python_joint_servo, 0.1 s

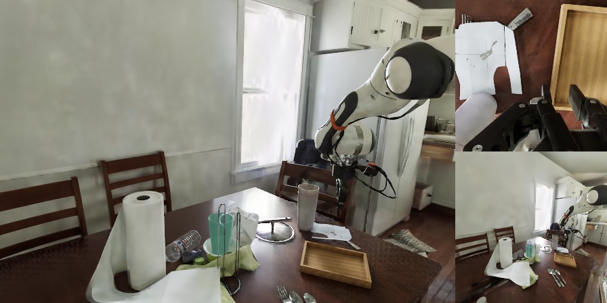R joints -22 25 -27 -111 15 134 -77, 422 -449 188, -1 -1 -100, -37 93 0, 23. Camera 174 563 605, 60 -77 -22, -78 -62 2
arm.servo_j([-0.377, 0.439, -0.463, -1.944, 0.269, 2.332, -1.352])
arm.gripper.move(0.023)

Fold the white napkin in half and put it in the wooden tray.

arm.servo_j([-0.407, 0.465, -0.447, -1.905, 0.296, 2.317, -1.392])
arm.gripper.move(0.024)
